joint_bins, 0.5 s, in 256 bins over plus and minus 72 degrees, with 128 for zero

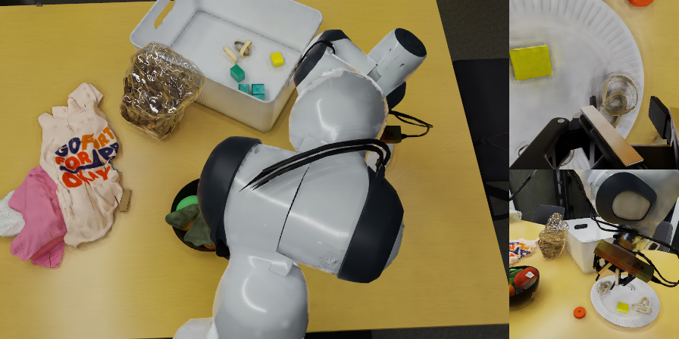R joints -22 15 -11 -121 24 122 -51, 468 -224 52, -2 34 -94, -5 94 34, 55. Camera -2 -5 1014, 40 -5 -92, -14 -99 0

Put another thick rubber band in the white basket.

128 130 129 127 129 130 127 160
